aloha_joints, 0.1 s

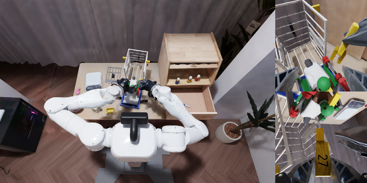R joints -70 -44 63 -130 -96 -43 32, 454 -37 296, 71 56 -43, -51 82 24, 22. L joints 6 -30 10 -129 -89 20 33, 451 31 255, 70 -50 -52, -63 -77 -11, 68. Camera -173 -10 1274, 48 -1 -88, 1 -100 1
[0.109, -0.518, 0.167, -2.258, -1.558, 0.358, 0.583, 0.79, -1.225, -0.770, 1.104, -2.274, -1.674, -0.756, 0.553, 0.25]

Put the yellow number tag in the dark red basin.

[0.154, -0.402, 0.254, -2.282, -1.198, 0.201, 0.400, 0.79, -1.060, -0.757, 0.909, -2.274, -1.884, -0.795, 0.451, 0.00]
